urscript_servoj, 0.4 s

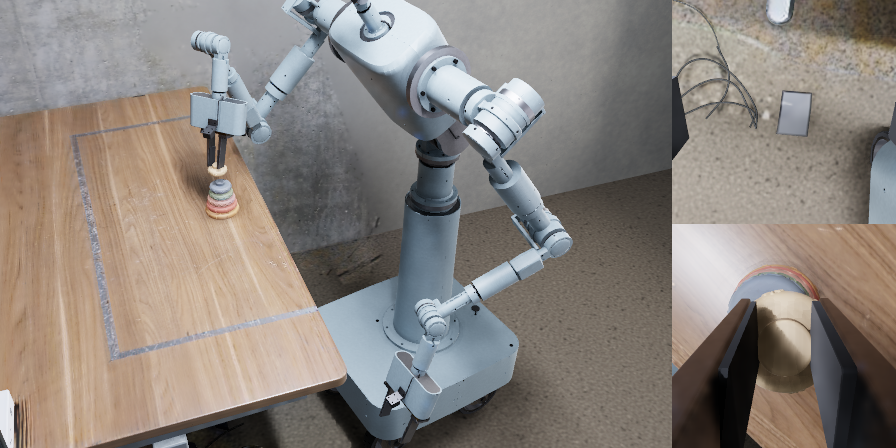R joints 165 -83 -94 -117 29 140 -12, 516 -249 151, 22 17 -96, 59 -81 -1, 22. L joints -87 -89 102 -101 14 46 -17, 352 408 -324, 32 1 -95, -1 -100 -1, 88. Base. Camera 1060 1326 1154, -40 -70 -59, -86 50 0
servoj([2.8767, -1.4438, -1.6394, -2.0387, 0.5033, 2.4503, -0.2052]) # right
rq_move(192) # right
servoj([-1.5100, -1.5466, 1.7885, -1.7543, 0.2470, 0.7978, -0.2994]) # left
rq_move(1) # left
set_base([0.000, 0.000, 0.0000])

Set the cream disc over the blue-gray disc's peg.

servoj([2.8410, -1.4822, -1.6484, -2.0309, 0.4333, 2.4217, -0.2607]) # right
rq_move(222) # right
set_base([0.000, 0.000, 0.0047])
